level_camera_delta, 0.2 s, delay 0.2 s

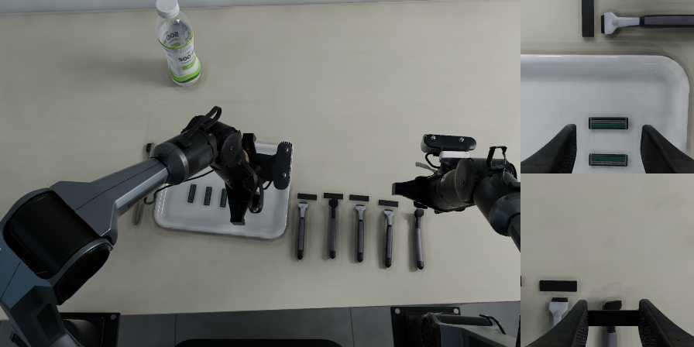R 305 789 255, 2 98 21, 99 0 -10, 37. L -14 797 268, 26 96 -2, -12 1 -99, 48. Camera 863, -1 93 36, 100 1 0

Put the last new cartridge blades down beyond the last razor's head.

R502547509499500500463 L500500500500500500499
